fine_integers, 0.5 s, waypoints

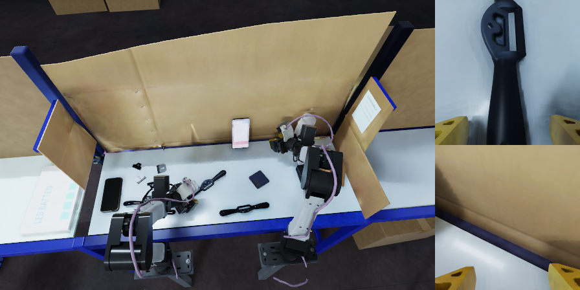R 475 -279 64, 75 42 -51, 49 -87 -1, 50. L 252 124 15, 42 -57 -70, -85 -53 -7, 56. Camera -158 28 970, 57 -3 -82, -8 -100 -2
47452,-27918,6434,-24482,-6310,-13875,5003,25181,12392,1497,22914,-13166,10065,5585

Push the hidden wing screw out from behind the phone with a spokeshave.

47500,-27901,6434,-24431,-6363,-13894,4986,24832,13023,297,23456,-13039,9516,0
